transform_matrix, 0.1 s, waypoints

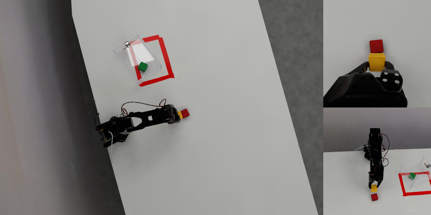R 217 -46 61, 29 -5 -96, -6 -100 3, 30. Camera 137 -77 1324, 3 7 -100, 92 -40 0
matrix: 0.955 -0.063 0.288 0.217 -0.051 -0.997 -0.051 -0.046 0.291 0.035 -0.956 0.061; gripper: 0.030

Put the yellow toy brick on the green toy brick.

matrix: 0.949 0.016 0.315 0.234 0.022 -1.000 -0.016 -0.012 0.315 0.022 -0.949 0.065; gripper: 0.019
